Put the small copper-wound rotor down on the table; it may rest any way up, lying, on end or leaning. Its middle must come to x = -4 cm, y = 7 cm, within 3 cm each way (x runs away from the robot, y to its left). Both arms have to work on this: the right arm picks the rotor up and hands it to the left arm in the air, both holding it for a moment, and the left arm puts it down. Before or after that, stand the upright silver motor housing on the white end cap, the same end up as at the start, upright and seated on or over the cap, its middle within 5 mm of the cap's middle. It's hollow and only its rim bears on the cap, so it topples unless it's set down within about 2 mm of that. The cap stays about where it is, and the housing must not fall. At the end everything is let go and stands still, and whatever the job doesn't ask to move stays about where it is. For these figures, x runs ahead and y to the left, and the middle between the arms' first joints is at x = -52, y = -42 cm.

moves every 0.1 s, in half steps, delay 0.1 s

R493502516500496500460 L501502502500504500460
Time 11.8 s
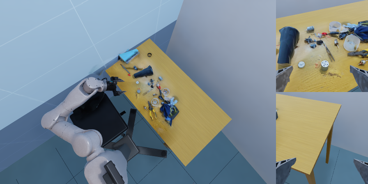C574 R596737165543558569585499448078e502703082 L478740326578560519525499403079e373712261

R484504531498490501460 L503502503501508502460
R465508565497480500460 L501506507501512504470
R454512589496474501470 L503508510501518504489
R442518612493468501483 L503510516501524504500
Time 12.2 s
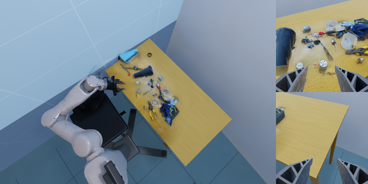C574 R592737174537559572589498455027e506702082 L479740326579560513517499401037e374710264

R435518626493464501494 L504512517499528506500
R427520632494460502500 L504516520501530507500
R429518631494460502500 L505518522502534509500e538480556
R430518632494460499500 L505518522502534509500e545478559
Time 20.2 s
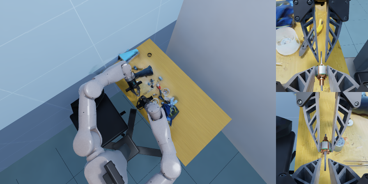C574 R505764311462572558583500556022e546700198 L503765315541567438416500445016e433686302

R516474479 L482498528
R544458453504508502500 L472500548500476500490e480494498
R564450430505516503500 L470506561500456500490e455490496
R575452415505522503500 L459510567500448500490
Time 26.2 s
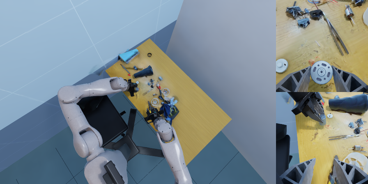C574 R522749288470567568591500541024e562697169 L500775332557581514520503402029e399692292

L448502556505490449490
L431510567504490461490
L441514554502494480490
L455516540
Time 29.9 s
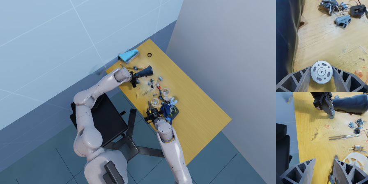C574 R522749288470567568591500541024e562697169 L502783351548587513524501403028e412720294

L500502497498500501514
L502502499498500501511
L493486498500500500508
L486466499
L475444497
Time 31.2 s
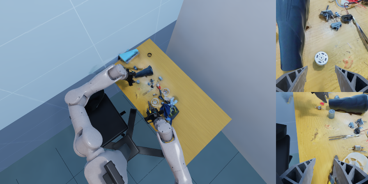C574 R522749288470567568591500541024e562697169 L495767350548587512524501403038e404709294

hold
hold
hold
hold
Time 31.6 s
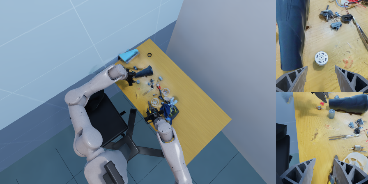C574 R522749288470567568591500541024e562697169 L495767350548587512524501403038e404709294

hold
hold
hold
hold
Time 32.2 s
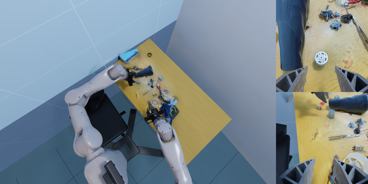C574 R522749288470567568591500541024e562697169 L495767350548587512524500403038e404709294

done
